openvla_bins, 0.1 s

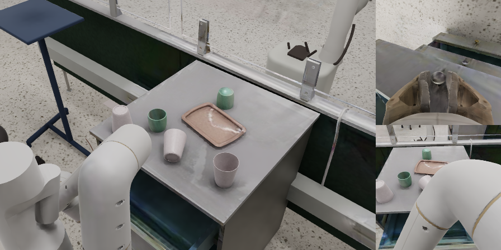R -234 374 1239, 56 66 50, -66 -1 75, 25. Camera 914, 0 -74 -67

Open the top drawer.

117 137 118 128 128 128 0
